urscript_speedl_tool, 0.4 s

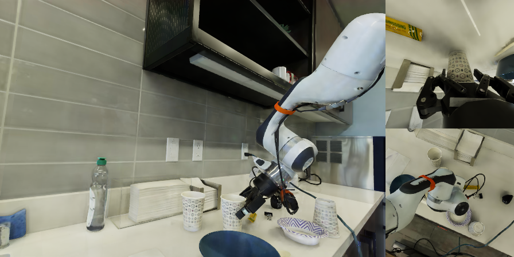R 162 229 674, -70 71 6, -8 0 -100, 83. Camera 295, 0 -8 100, 100 -6 0

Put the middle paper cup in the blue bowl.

speedl(in_tool([0.001, 0.000, -0.001, 0.00, 0.00, 0.00]), a=5)
rq_move(18)
